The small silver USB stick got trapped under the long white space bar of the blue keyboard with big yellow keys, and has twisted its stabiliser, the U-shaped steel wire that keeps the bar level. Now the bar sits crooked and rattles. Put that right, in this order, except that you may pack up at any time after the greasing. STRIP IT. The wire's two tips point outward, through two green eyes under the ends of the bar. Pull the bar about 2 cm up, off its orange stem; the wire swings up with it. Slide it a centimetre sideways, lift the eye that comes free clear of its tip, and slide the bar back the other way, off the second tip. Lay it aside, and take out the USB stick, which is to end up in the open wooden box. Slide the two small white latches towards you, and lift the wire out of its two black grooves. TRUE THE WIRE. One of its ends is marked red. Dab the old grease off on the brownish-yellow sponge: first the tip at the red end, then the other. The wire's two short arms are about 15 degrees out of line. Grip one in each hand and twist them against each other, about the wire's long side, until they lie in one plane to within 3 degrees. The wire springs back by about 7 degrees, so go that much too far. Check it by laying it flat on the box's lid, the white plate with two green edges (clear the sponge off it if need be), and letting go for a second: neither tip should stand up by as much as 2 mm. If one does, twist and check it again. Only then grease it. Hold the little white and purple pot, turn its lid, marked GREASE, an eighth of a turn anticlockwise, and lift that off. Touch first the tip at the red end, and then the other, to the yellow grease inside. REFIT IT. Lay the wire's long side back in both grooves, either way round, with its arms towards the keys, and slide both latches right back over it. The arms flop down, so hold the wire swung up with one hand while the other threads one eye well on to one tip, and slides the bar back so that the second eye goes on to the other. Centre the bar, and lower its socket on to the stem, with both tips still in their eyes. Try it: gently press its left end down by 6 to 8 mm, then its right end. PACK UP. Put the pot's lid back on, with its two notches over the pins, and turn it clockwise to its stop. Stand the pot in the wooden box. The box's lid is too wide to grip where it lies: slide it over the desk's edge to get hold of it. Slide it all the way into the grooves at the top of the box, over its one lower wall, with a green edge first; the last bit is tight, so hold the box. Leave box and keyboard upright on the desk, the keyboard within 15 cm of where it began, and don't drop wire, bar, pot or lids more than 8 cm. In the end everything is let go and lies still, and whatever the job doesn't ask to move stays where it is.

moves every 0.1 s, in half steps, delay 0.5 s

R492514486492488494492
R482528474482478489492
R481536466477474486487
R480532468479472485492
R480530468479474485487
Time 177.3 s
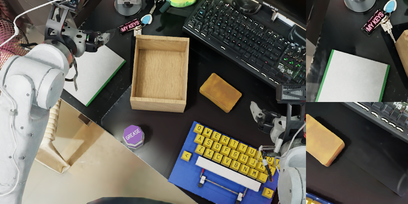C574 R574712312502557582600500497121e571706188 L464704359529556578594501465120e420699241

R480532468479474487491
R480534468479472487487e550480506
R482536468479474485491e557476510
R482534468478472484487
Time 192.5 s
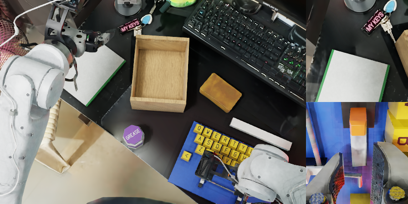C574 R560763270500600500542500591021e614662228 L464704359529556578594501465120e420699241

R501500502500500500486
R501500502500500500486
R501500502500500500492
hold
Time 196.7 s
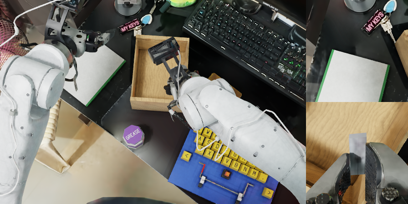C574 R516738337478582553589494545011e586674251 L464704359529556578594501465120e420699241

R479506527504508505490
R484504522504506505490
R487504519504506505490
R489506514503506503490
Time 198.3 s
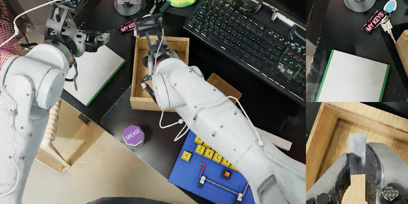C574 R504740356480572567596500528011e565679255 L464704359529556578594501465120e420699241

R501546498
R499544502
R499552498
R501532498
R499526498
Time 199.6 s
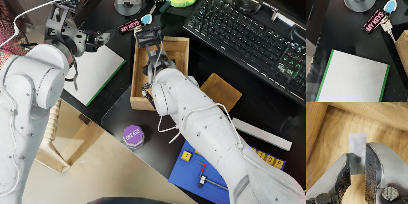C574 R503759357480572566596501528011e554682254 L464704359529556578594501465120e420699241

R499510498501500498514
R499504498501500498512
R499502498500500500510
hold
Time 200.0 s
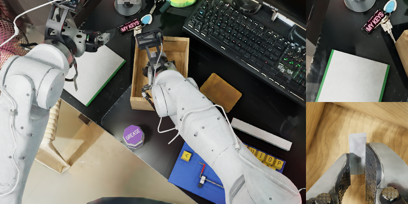C574 R503762357480572566596501528011e552682254 L464704359529556578594501465120e420699241

hold
hold
hold
hold
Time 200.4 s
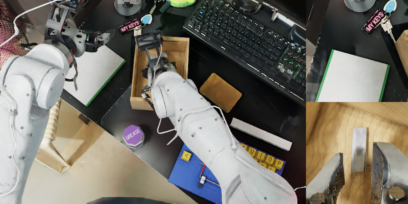C574 R503763357481572567596500528022e551682253 L464704359529556578594501465120e420699241

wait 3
R500470500 L515510481499510504492
R500440500 L530520462496520507492
R499420504 L539528451495524510494
R500444506 L524518470498514507500
R503446503 L528520467497516505490
R508436498 L535524456496522507491
R506424500 L539528449495524510494
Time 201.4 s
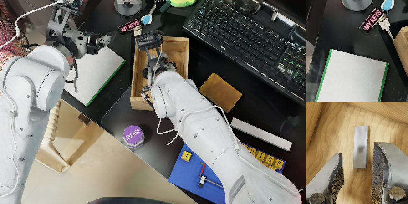C574 R503760356481572566596500527022e554682253 L465705357532556576592502460116e419699240

R523444487509496503500 L541528448495524510490
R543466470514492506500 L542530446497526509491
R554486463512494505500 L539528451497524509494
R551492460512492507500e571524443 L536526454497524509490
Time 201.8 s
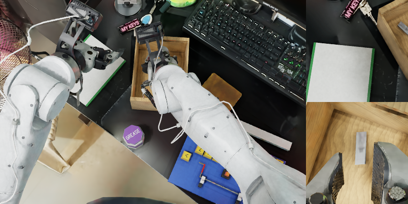C574 R504747356481573566596501527022e564681254 L473710348540560569584506446105e416699237

R552494457515490508500e570526435 L538524453497524509490
R563506452513492509500 L537526451495524510493
R540506467507496504500 L525518465496516507500
R538502468507496504500 L524516468498514507491
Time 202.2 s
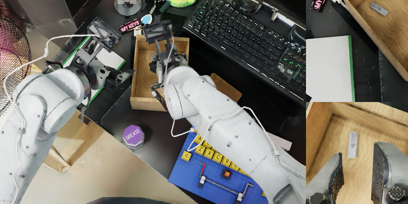C574 R511738352476567571595501531022e577681249 L481716338546565560573510433097e414699235

R545494461513492509500 L532520461498520507491
R565504453512492507500 L540526452497524509494
R545506468507496504500 L524518468498514507500
R540504467510496505500 L524518470498516507491
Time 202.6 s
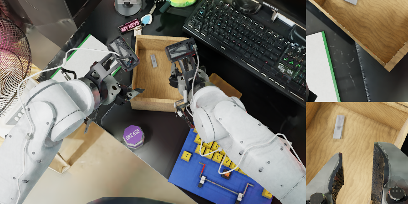C574 R520738345469559575593503537022e590684238 L487720330551569551563511423087e413699235

R545498461512492507500 L530522460496520507491
R565508451512492505500 L538526453495524510494
R543502470509496503500e525494457 L524516470498516507500
R543504468507496504500e520494456 L526516469497516505491
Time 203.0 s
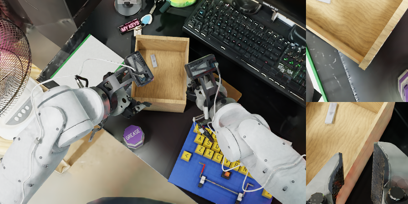C574 R529737337462551577591504542022e600683228 L493724322553573543552513415079e413699235

R545498461513492509500 L532522459496520507491
R565506453514494506500 L539526451497522509493
R545510470507496502500 L526516469497514505500e499494517
R545508470507496502500 L526516469497516505491e500494521
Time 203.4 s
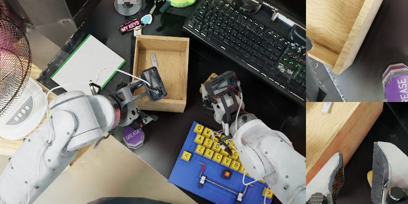C574 R538736330456542579588504547022e607681219 L499728315554577534539513409071e413699236

R552498464512494507500 L529522464497520509491
R568508455512494507500 L537526451495524510494
R545510470507496502500 L526516469497516505500
R545510470507496502500 L526516469497516505491
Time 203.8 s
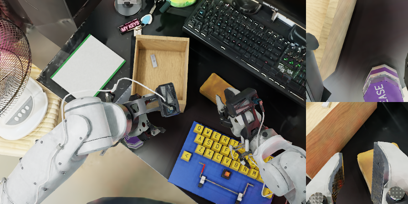C574 R547736322450533580586504552022e612678209 L506732306554580525525512404062e415698239

R549500460512492507500 L532522461498520509491e512494526
R567510453512494505500 L539524451497524509494e517492530
R545510470507496502500 L524516470498516507500
R543510470507496502500 L525516472498516507491
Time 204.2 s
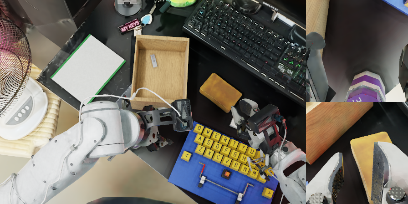C574 R557736315445523580583503556022e615674204 L511736299553584516512511401054e417698242

R549502460512492507500 L530522462496520507491
R565510453512492507500 L537524451496524507493
R545510470507496502500 L524516470498516507500e512490528
R520510490 L528518467498516507491e517486535
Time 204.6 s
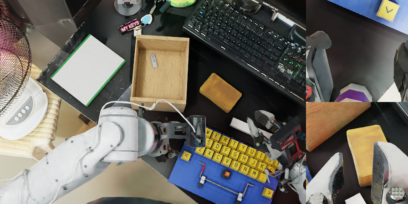C574 R565735309440514579580502560022e617672201 L517740292550586508499510400046e419697245

R501504498e496508493 L530524462498522509491
Re496508495 L536526452497524509494
R500504500 L523514472498514507500
L518512478497510505491e516484531
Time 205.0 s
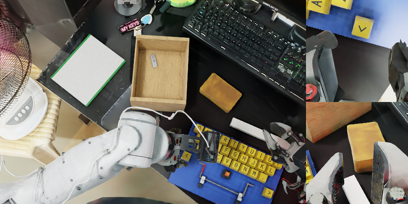C574 R575735301436504576576500564022e617672200 L523744283546589498484506401037e425697248

L516512478497512505491e513480536
L514514483500512506494
L514510485499510504500
L512508484499508502500
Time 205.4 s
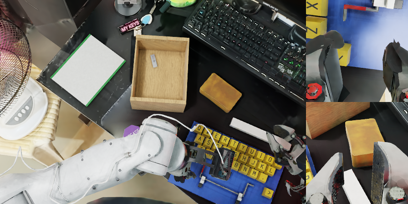C574 R575735300435504576576500565022e616673199 L528748277541591492472504404029e429695253

L509508487501506502500e507486523
L509506489501506502500e506482527
L505506494501506504500
L508506491499506502500
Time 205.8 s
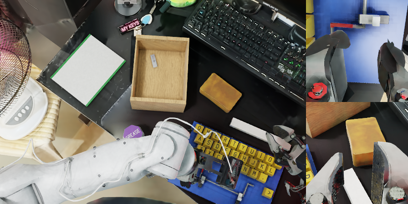C574 R575735300435504576576500565022e616673199 L532750272537592487464501407021e433693258

L508506491
L503504497
Le500492513
Le500490513
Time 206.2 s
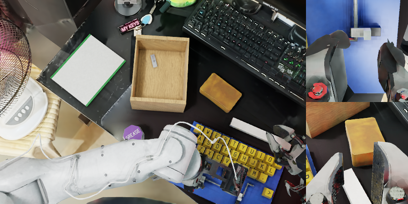C574 R575735300435504576576500565022e616673199 L534752270535593486461501408021e435691260

hold
hold
hold
hold
